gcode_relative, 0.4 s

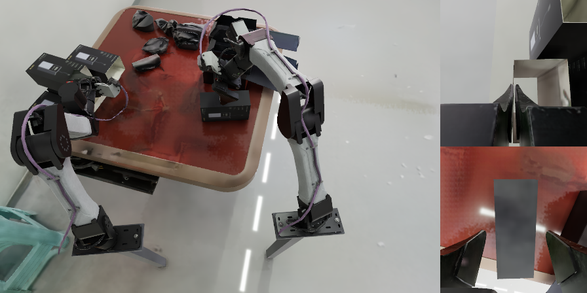R 446 -76 147, 5 62 -78, 100 -3 5, 87. L 541 421 186, 100 8 0, 0 1 -100, 2. Camera -166 -35 861, 48 -2 -88, -8 -100 -2

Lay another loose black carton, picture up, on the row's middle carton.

T2 G91 G1 X3.5 Y2.0 Z-21.2 A0.0 B0.9 C0.0 S0.0
